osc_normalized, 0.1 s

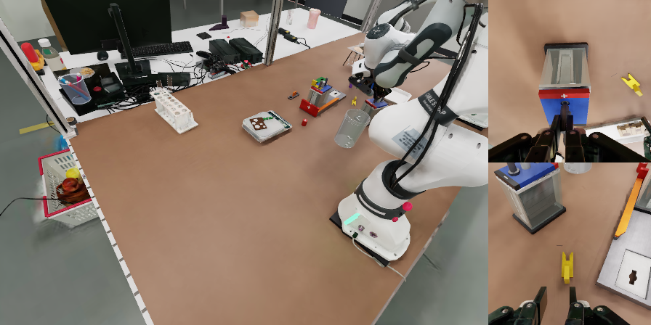R 427 -158 66, -34 57 -75, 87 49 -2, 30. L 281 19 145, -14 -55 -82, 97 -25 0, 11. Camera 4 1103 672, 47 -47 -75, -64 -76 8

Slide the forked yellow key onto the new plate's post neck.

[-0.005, 0.008, -0.014, -0.012, -0.003, -0.006, 0.31, 0.000, 0.000, 0.000, 0.000, 0.000, 0.000, 0.99]
